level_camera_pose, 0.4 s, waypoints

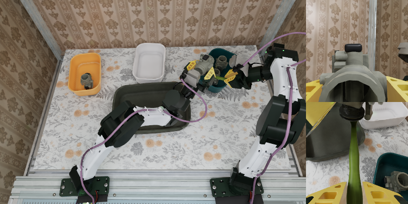R 267 737 528, -76 59 26, 29 -4 96, 16. L 168 679 549, 54 -46 70, 77 -6 -63, 59. Camera 956, -4 86 50, 100 5 0
R567684382424559526529496596016 L542670387554454570577494437059

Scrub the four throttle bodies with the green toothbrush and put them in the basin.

R571684381424559528535500594000 L542670388554454571577494437018
